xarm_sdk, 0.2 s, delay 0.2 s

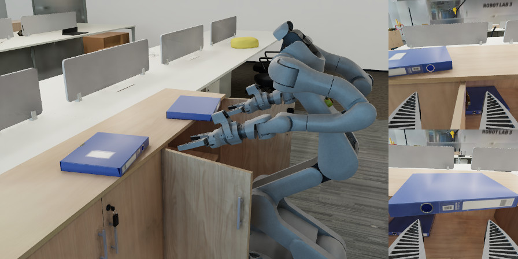R 336 -261 422, 92 1 -38, 2 -100 3, 119. L 342 265 441, 94 1 -34, -1 -100 -5, 119. Camera -249 1665 1056, 35 -87 -34, -93 -37 0
right.set_servo_cartesian([336.3, -260.6, 422.1, 176.0, -67.6, 4.7])
right.set_gripper_position(843)
left.set_servo_cartesian([342.1, 264.9, 441.3, -172.5, -69.8, -7.5])
left.set_gripper_position(840)

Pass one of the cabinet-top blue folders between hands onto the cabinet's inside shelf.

right.set_servo_cartesian([329.1, -260.7, 439.8, 149.9, -65.6, 31.4])
left.set_servo_cartesian([336.4, 221.3, 455.9, -143.9, -70.5, -40.6])
left.set_gripper_position(845)
